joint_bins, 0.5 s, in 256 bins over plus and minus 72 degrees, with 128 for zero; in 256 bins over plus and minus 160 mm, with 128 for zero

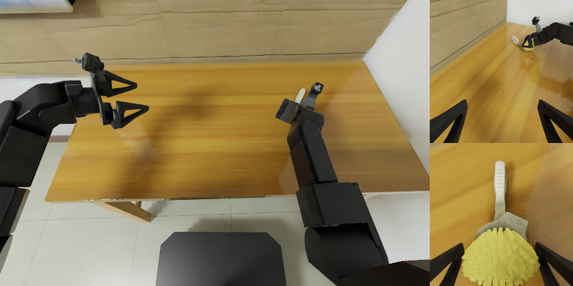R joints -16 2 4 -76 -9 -28 45, 637 -254 43, 67 -22 -71, -42 -90 -12, 85. L joints 15 -37 -6 87 52 -55 -39, 551 220 221, 46 -80 -38, -87 -50 0, 85. Torso joints 40. Base. Camera 217 25 578, 49 1 -87, 1 -100 0

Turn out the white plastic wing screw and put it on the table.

128 128 128 128 128 128 128 82 128 128 128 128 129 128 128 33 128 128 128 128
